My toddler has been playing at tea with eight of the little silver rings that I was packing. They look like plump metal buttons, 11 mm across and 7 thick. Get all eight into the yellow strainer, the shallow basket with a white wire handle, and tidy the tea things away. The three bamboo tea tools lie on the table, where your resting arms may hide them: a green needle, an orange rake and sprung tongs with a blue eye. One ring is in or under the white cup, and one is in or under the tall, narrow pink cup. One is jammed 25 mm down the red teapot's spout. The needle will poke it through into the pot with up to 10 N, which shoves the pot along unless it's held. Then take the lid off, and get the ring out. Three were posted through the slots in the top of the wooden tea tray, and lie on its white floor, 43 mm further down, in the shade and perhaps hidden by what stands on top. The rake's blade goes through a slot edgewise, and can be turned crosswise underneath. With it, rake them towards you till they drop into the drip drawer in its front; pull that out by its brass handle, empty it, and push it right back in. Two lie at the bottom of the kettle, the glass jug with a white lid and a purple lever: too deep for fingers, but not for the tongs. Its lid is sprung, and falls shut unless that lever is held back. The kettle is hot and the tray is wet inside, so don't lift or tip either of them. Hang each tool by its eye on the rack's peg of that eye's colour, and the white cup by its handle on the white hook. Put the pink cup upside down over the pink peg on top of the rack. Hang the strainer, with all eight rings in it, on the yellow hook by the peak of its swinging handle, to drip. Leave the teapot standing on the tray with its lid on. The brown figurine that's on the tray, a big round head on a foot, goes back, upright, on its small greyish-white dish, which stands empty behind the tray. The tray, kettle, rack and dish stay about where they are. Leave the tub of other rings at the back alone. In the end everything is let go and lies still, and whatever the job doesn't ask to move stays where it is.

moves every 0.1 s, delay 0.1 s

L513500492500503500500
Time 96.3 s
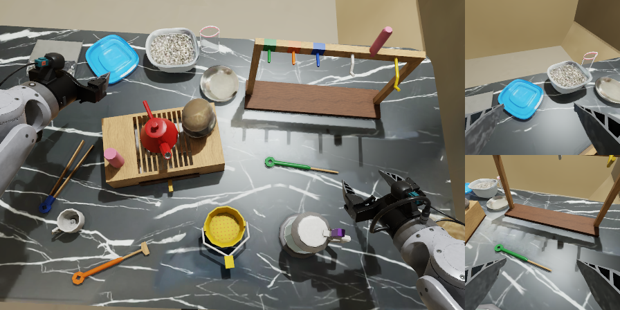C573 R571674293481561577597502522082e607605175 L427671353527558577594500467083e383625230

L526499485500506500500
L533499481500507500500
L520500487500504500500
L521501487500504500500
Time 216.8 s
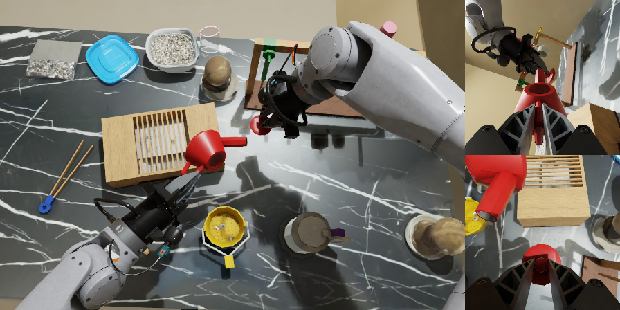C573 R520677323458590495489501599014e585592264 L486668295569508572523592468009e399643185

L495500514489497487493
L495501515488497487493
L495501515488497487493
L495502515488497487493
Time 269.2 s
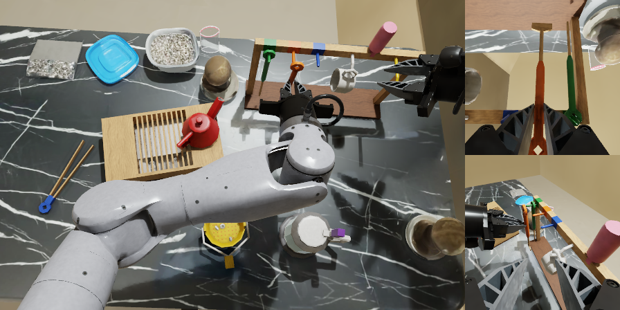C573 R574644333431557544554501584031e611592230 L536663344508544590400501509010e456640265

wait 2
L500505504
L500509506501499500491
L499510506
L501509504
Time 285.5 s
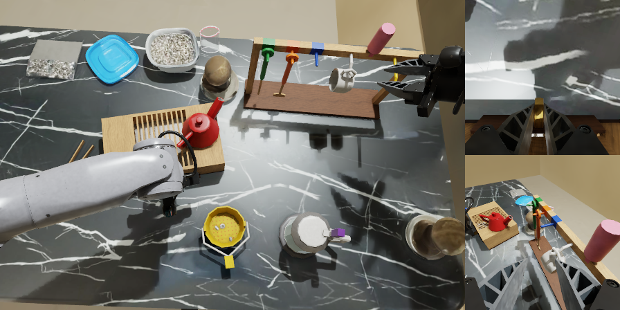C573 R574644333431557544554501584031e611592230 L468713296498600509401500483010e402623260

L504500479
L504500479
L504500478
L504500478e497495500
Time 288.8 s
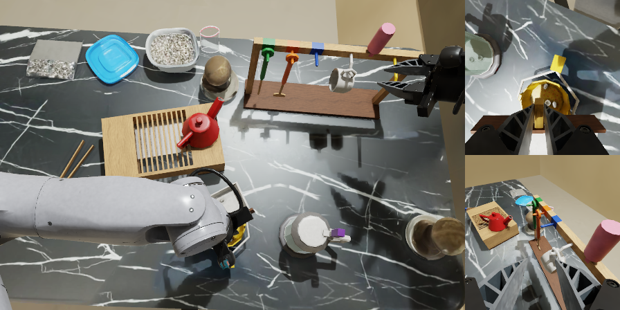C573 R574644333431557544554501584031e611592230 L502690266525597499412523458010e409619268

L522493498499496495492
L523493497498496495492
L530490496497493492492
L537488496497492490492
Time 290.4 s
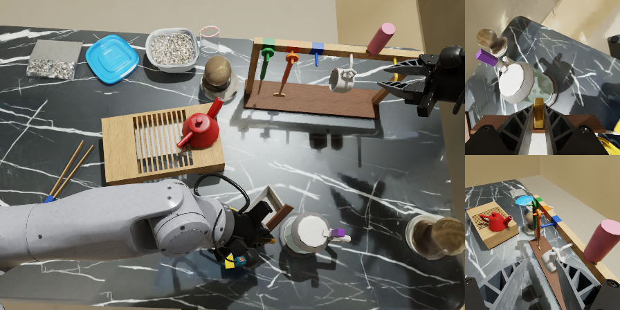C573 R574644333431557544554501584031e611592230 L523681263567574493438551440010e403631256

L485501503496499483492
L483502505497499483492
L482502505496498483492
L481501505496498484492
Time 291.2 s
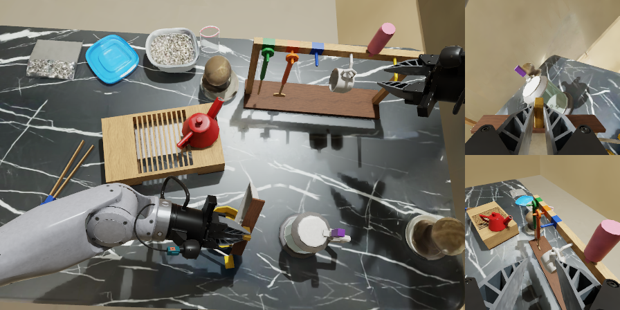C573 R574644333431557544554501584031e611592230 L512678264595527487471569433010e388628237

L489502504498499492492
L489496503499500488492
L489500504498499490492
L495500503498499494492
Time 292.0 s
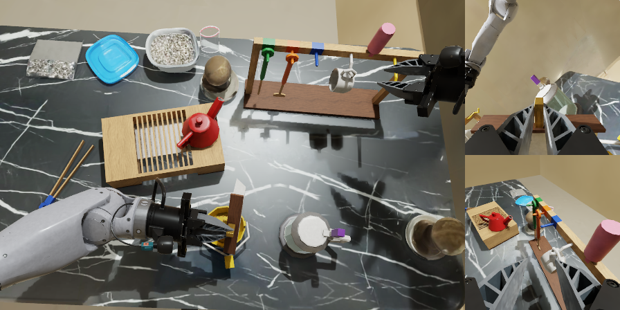C573 R574644333431557544554501584031e611592230 L503677266599500487491569429010e389632234

L494498502499499493492
L497500502499500496492
L500500502
hold
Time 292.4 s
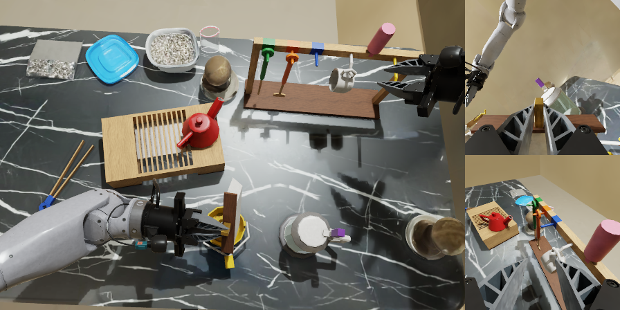C573 R574644333431557544554501584031e611592230 L501676267599493487496569428010e390634234

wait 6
L507486499501499508492
L514472498503499516492
L511469497505502514492
L505480497504503511492
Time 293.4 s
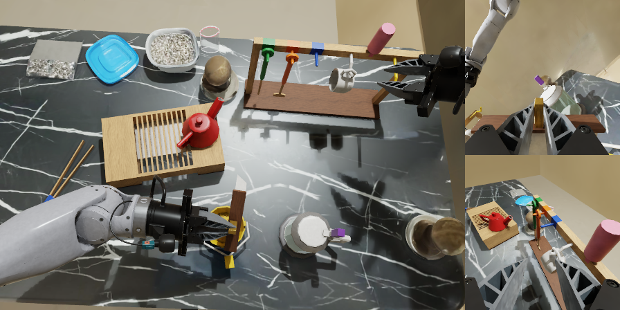C573 R574644333431557544554501584031e611592230 L505671267599507488487569429010e386627234

L501492499502502508492
L499495500502501504492
L498500500502501504492
L498501500502501505492
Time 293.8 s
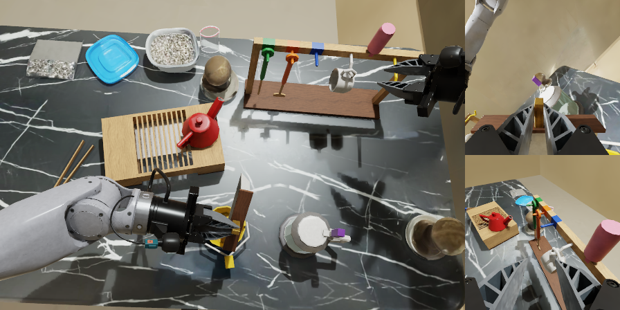C573 R574644333431557544554501584031e611592230 L506667266597517486478570432010e384622235

L493505502504503509492
L487511502506506514492
L484513504507507515492
L485513505507507515492
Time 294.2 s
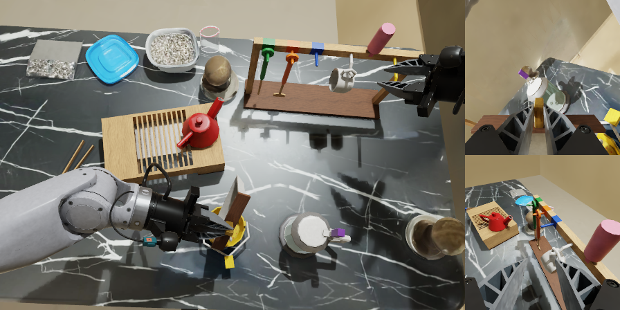C573 R574644333431557544554501584031e611592230 L502672266592533481462569439010e383620236

L486513505507507516492
L488511504507508516492
L490509502506508515492
L491508502506508515492
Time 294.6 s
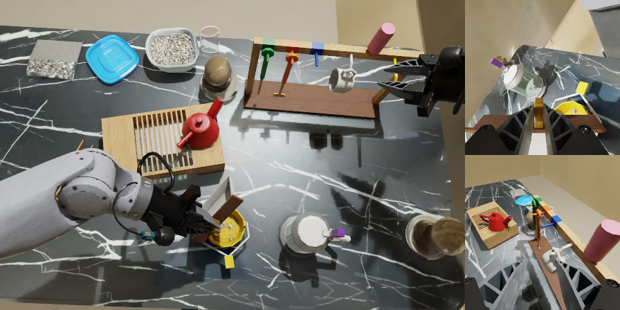C573 R574644333431557544554501584031e611592230 L496678268579556476440563451010e384618240

L492508502506509515492
L492508502506509515492
L491510503507508515492
L490511502507507515492
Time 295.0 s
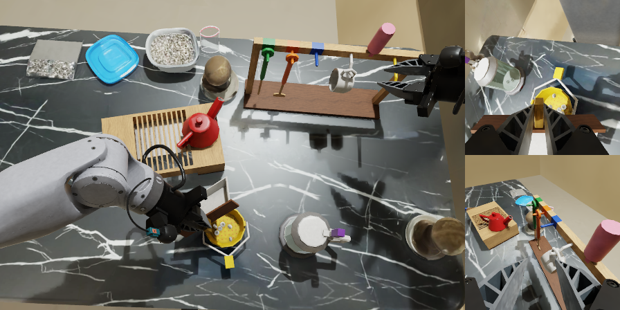C573 R574644333431557544554501584031e611592230 L491682269561575473422551465010e387617246

L489512502507506516492
L488513502508505516492
L487514502509504515492
L486515501509504515492
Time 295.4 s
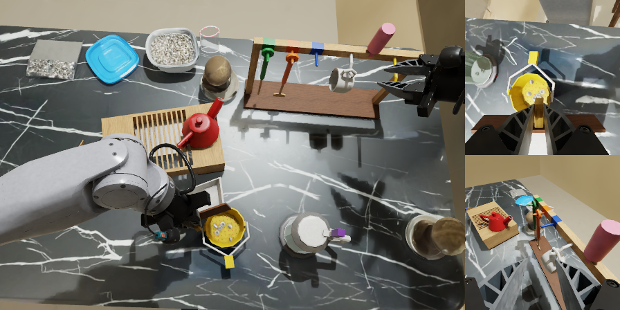C573 R574644333431557544554501584031e611592230 L485688271539590480409534476010e391618251

L485516501510503515492
L484517502510502515492
L483518501510501515492
L484518501510500514492
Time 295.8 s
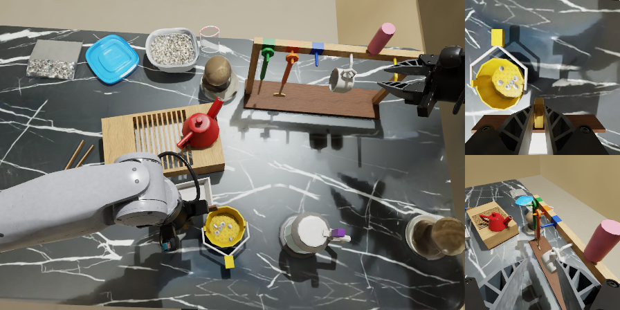C573 R574644333431557544554501584031e611592230 L478696273517598494403516483010e394619254

L486519499508500512492
L489520499506501509492
L491518500505501507492e507498509
L494512500503500504492e505493509
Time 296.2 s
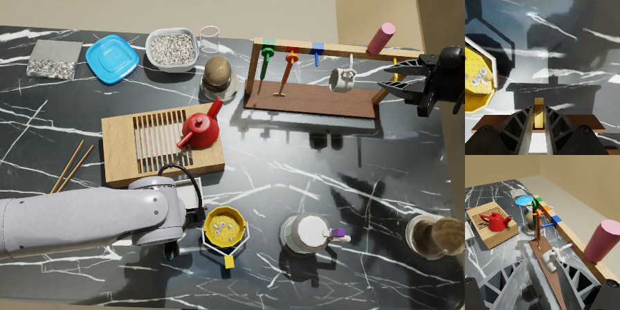C573 R574644333431557544554501584031e611592230 L472703274502600507401503484010e397621256

L497509502501502501492
L498509503
L498510502500501501492
L499509501
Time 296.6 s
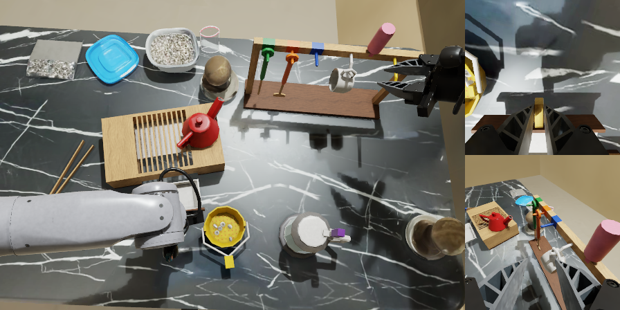C573 R574644333431557544554501584031e611592230 L471707275499600508401501486010e398620258

L500508501500501500492e502496504
L499508501501502500492e502495505
L498507502
L499506501
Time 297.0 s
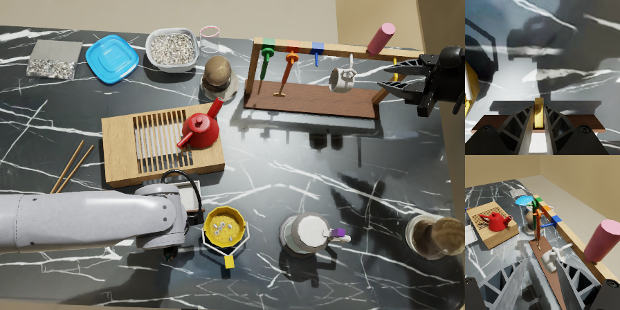C573 R574644333431557544554501584031e611592230 L470711275499600509401500489010e399619259

L500503501
hold
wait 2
L499501503
L498501506
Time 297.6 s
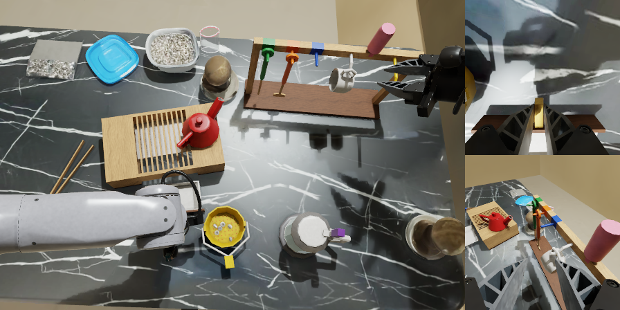C573 R574644333431557544554501584031e611592230 L470712275499600509401500489010e399620260

L498500508
L499499509
L498499507
L497499505
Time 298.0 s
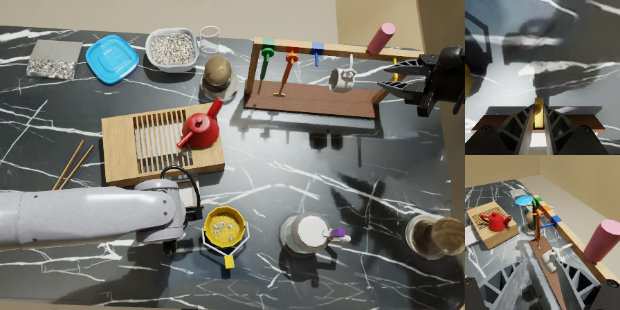C573 R574644333431557544554501584031e611592230 L470712278499600509401500489010e399619260

L498499505
L499499505500498500492e502494504
L501499505500496500492e503495506
L502499506500496500492
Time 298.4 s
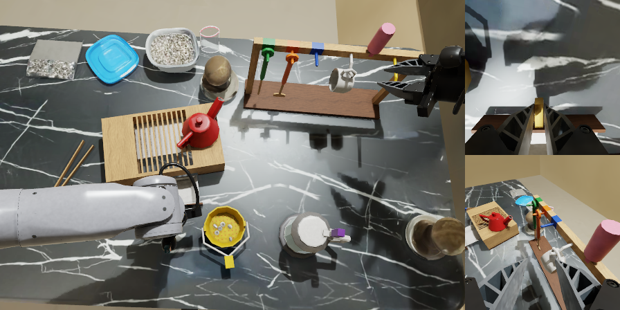C573 R574644333431557544554501584031e611592230 L469712279499600508401500487010e399618260

L501500506
L500499508501498500492
L500499505
L501499503
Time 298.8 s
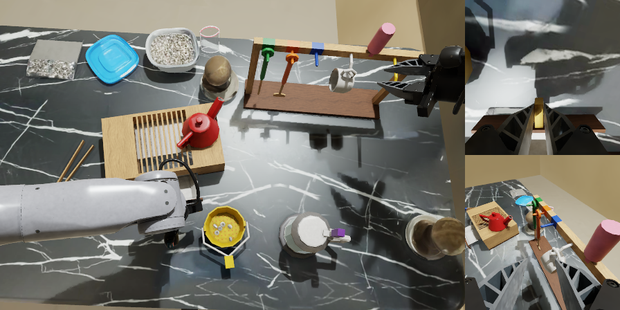C573 R574644333431557544554501584031e611592230 L470712281499600509401500483010e400618261

hold
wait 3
L499499508
L497499516
L496499521
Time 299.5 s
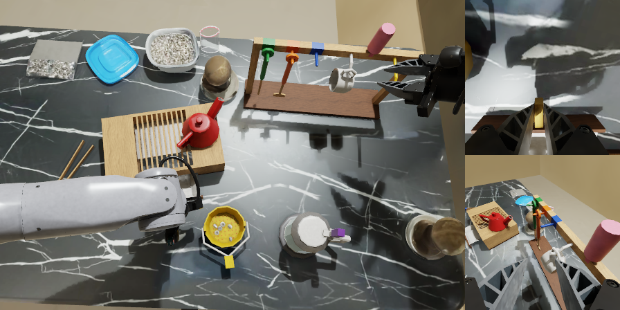C573 R574644333431557544554501584031e611592230 L469712283499600509401500483010e401618262

L496499520
L498500512
L499500511
L499500511
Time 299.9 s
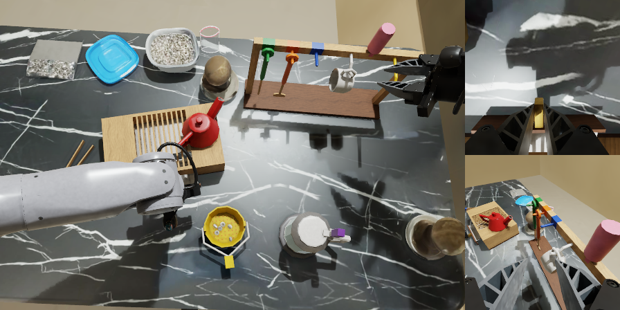C573 R574644333431557544554501584031e611592230 L468712290499600509401500483010e401617263

L498499512
L499499508
L499500506
L499500507
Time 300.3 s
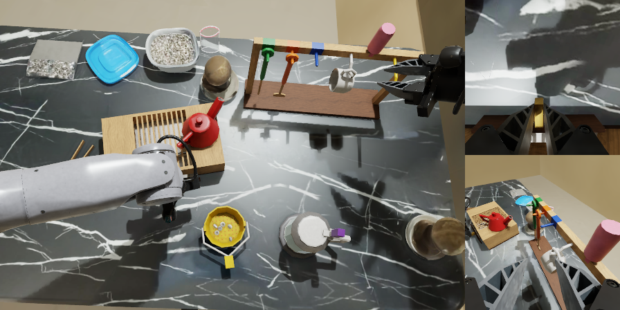C573 R574644333431557544554501584031e611592230 L468712294499600509401500483010e402616263

L499500507
L499499507
L499499507
L500500505
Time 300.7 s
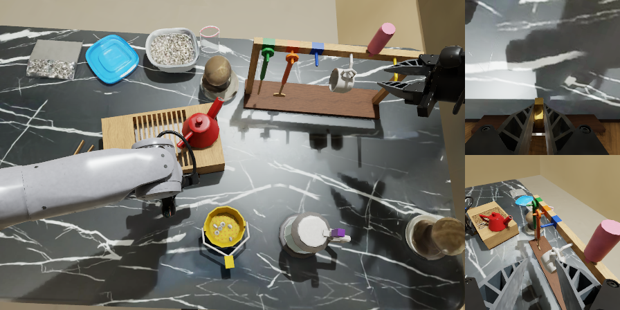C573 R574644333431557544554501584031e611592230 L467712296499600509401500483010e402616264

L501500502
hold
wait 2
L500500501500500500526
L500500501500500500526
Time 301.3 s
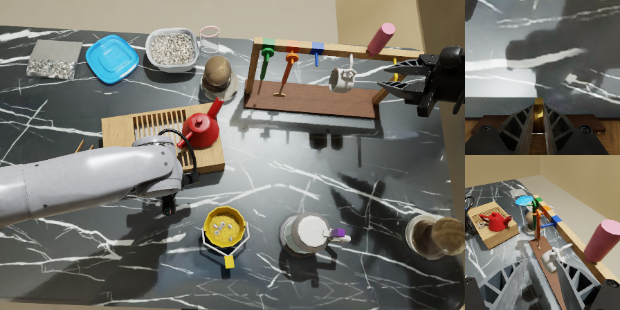C573 R574644333431557544554501584031e611592230 L468712297499600509401500483013e403616264

L500500500500500500519
hold
hold
hold
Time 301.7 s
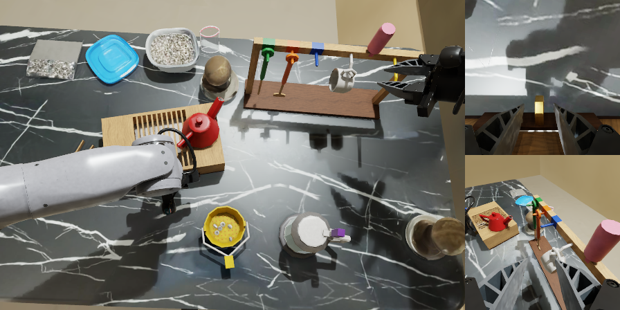C573 R574644333431557544554501584031e611592230 L468712297499600509401500483034e403616264

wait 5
R496503489496498497494 L500485498
R492507477492497494494 L499470497
R490507472491496493500 L499462500
R494503483495497496500 L499476501
R493504482494497496500 L495484501500494497506
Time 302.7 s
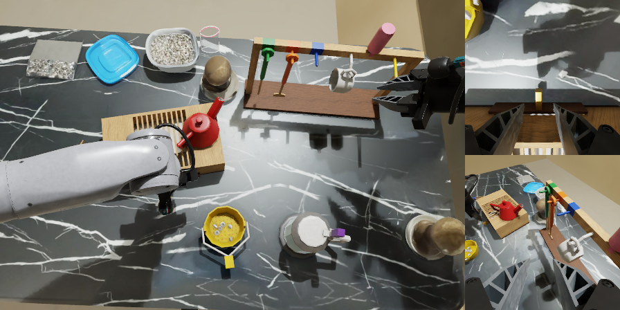C573 R571647326434567535551506586026e611591227 L468702296499600508401500483034e400612263

R492509472490496492500 L488484499499489495506
R491507473492496493500 L488484501500490495500
R490506474492496494500 L487489501500489495500e485488486
R490509469489496492500 L485492500500487494500e484489484
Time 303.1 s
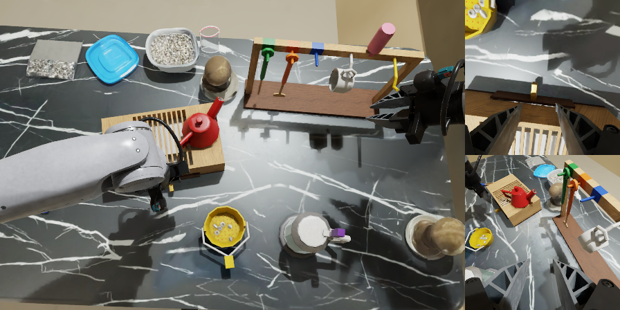C573 R568650317438575524548511587026e612590225 L464696296503600507404505473040e395610259

R490507473491496493500 L485494501500489496500
R490506473492495493500 L486495499499488495500
R490509469489495492500 L486494500499487493500
R490507474491496494500 L485495500499489495500
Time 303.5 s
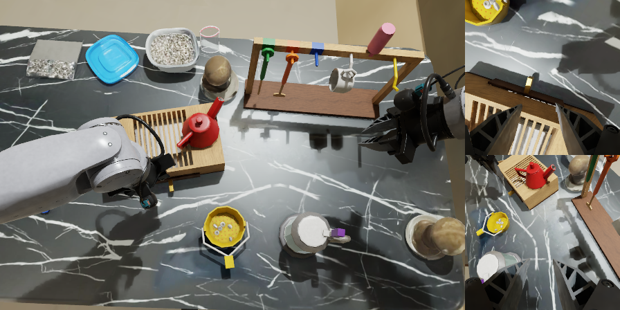C573 R564654304447585507544520587026e612589224 L459693296511599507412514454040e389606253

R490508474491496493500 L485496500500488495500
R489509469489495491500 L486496499500487494500
R489507473491495493500 L486497498499489495500
R490507473491496493500 L486497499499489495500
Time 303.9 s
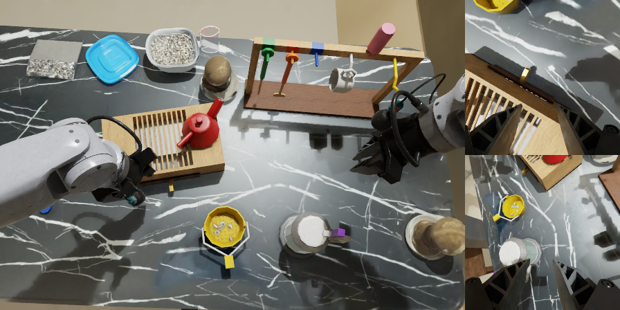C573 R560657293455589493542528586026e612588225 L454692296517598509421519441040e384605246

R490510469490496492500 L485497499499486494500
R490508473491495493500 L486497499499488495500
R490508473490495493500e493484512 L486498499499489495500
R489509469489495492500e490480516 L485498500499487494500
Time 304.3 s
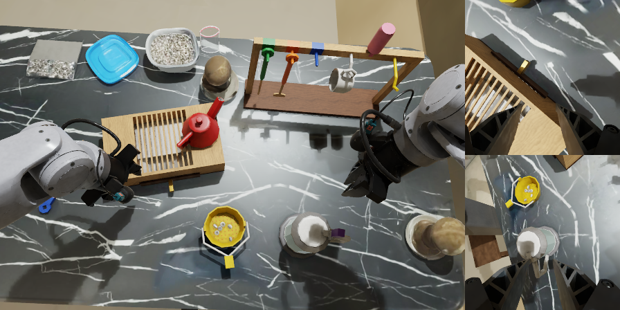C573 R555661281466591476540537584026e610586228 L449690296524596511435524428040e380603238

R493507474492495492500 L485498499499489495500
R492507474492495492500 L484499500499488495500
R490509470489495491500 L483499500499486494500
R491508472490495493500e484482520 L484500500499488496500
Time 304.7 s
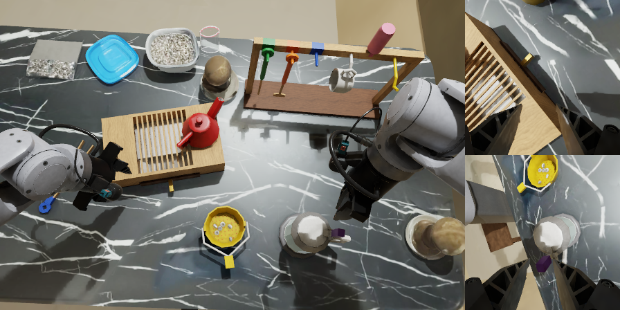C573 R552664271476590464540543581026e608581233 L445690296530594513449528419040e378602232

R496505485495497496500e488482512 L482500500499487495500
R501501498 L481500500499484492500
L476501499499482492500
L476501498499482493500
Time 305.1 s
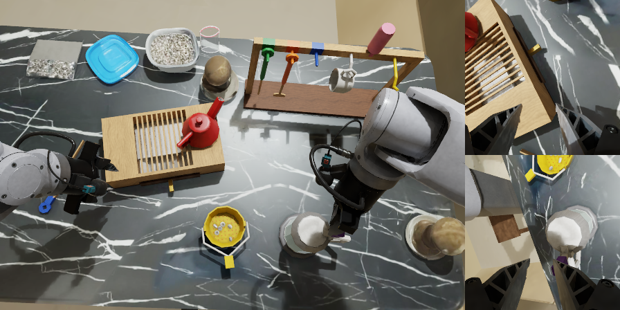C573 R549666264483588455540548578026e604576239 L438689296536591519469531410040e376600224

Re493485503 L476501498498482493500
Re491482503 L477502498498482492500
R503499501 L476502499499482492500
L476503498499482492500
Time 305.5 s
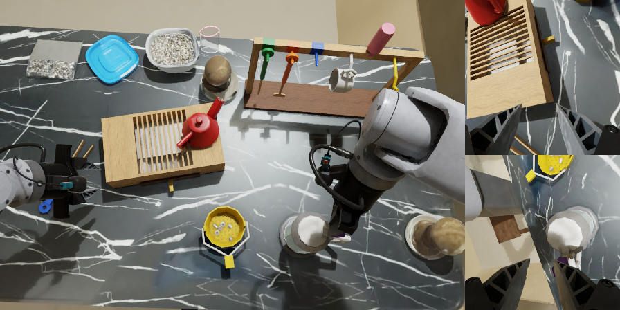C573 R549666264483587455540548578026e602572240 L429689296541587528500531405040e374597215

L477503498498482492500
Re491486503 L477504497498483493500
Re489483504 L477505498499483493500
R503499501 L477506497498482492500
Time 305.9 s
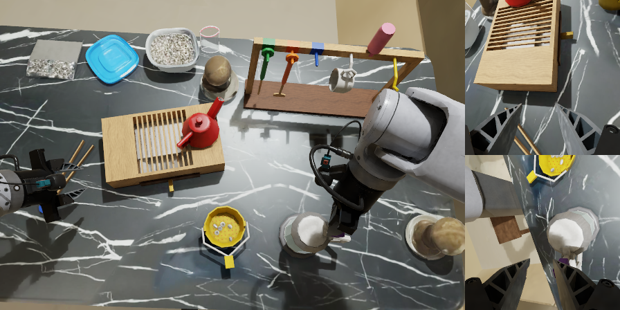C573 R549666264482587455539549578026e600570240 L421690296543582537528527408040e374595210

L477508497498482492500
L477509498499483492500
Re490487504 L477512497498483492500
Re487484505 L476514497498482492500
